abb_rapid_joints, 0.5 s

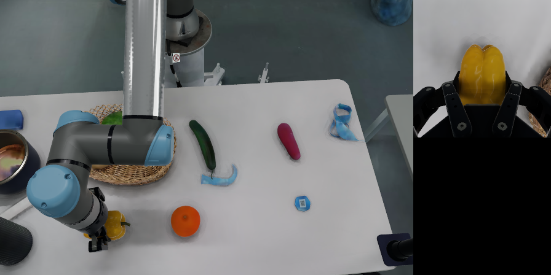R joints 113 -131 -74 -65 91 78, 724 167 52, -1 -1 -100, -82 -58 1, 62. Camera 778 459 856, -42 -19 -89, -41 91 0
MoveAbsJ [113.1,-131.5,-73.9,-64.9,90.5,77.8], vmax, fine, tool0;
g_MoveTo 62.4;

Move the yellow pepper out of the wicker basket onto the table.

MoveAbsJ [113.1,-132.1,-74.5,-63.7,90.5,77.8], vmax, fine, tool0;
g_MoveTo 22.1;
